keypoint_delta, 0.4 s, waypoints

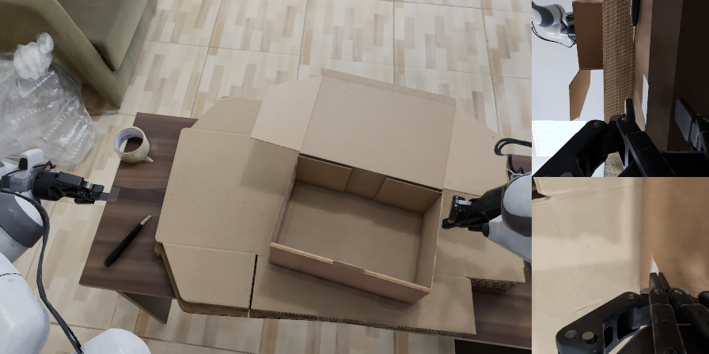R 387 831 325, -41 91 10, -86 -42 28, 1. L -422 971 463, 99 1 -14, -1 100 -1, 42. Camera 966, 0 89 46, 100 0 0

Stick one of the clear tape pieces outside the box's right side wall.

R487499510496498505504501502 L504495495502492502501501502
